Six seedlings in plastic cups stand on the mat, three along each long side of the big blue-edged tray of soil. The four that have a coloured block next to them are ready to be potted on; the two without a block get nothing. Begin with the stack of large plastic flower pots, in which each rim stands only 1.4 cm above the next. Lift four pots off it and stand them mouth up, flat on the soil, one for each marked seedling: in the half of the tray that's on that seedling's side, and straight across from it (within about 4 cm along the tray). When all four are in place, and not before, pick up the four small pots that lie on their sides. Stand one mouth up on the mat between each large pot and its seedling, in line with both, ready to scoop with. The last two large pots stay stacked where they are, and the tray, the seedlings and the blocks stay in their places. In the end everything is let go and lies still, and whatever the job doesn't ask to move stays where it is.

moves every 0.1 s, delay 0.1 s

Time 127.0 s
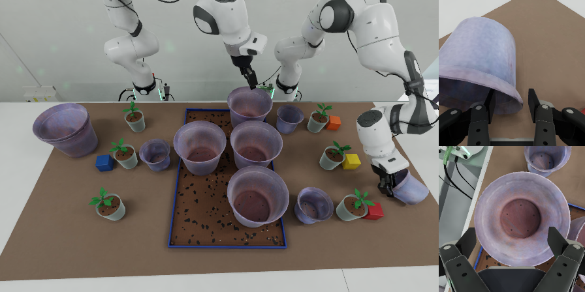C554 R533635428531593517532506406088e416561489 L671687335553575460439501421044e619579456

L497498498500500500460
L497498498500500500472
L497499499500500500486
L497499499501500500494
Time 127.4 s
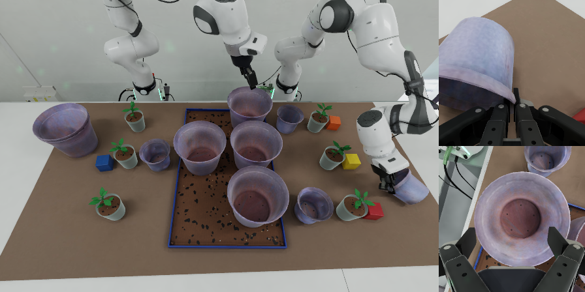C554 R533635428531593517532506406088e416561489 L671687335553575460439501421007e619579456

L498495499501500500494
L498491499501500500494
L499481500
L500471502
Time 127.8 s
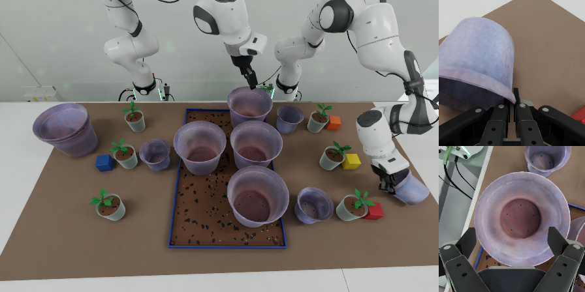C554 R533635428531593517532506406088e416561489 L670686334553575460438501421006e618579456

L500454504
L500441506
L500433508
L500431509
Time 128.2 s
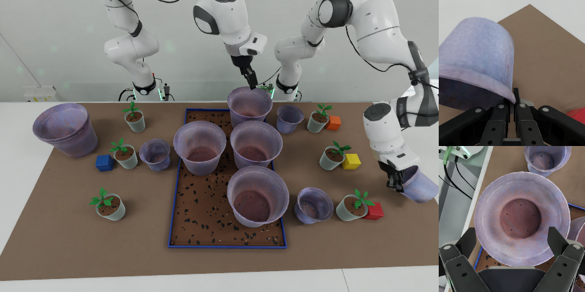C554 R533635428531593517532506406088e416561489 L670674332553575460439501421006e617576460

L500442510
L500453510
L499474509
L499489507
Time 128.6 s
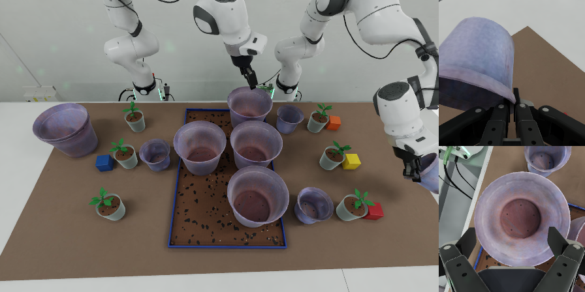C554 R533635428531593517532506406088e416561489 L670656333554574460439501421006e615571467

L499499506
L499503505
L500503505
L500503505
